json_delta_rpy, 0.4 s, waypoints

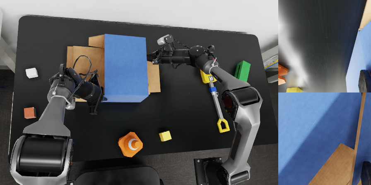R 505 -86 46, 26 73 -63, 53 -65 -54, 0. L 329 116 72, -8 -53 -84, 99 -13 -1, 3. Camera 163 197 850, 22 -27 -94, -12 -96 25

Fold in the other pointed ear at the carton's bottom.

{"right": {"position": {"x": -18.8, "y": -14.1, "z": 26.7}, "rotation": {"roll": -1.9, "pitch": 0.9, "yaw": 6.0}}, "left": {"position": {"x": -0.6, "y": -4.5, "z": 1.9}, "rotation": {"roll": -0.7, "pitch": -0.5, "yaw": -1.3}, "grip": 0.00}}
